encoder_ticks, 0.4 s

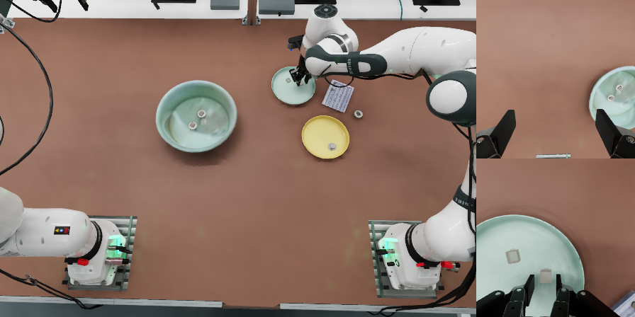R joints 2 53 31 -82 -30 126 23, 643 -216 25, -2 0 -100, 30 -95 0, 33. L joints 2 8 0 -88 -3 97 0, 612 523 417, 3 -5 -100, 1 -100 5, 89. Camera -55 37 1038, 33 1 -94, 1 -100 -1
2072,2655,2397,1114,1704,3486,2312,33,2067,2138,2051,1043,2016,3154,2052,89

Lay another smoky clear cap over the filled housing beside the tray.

2074,2663,2394,1118,1697,3500,2316,33,2067,2138,2051,1043,2016,3154,2052,89
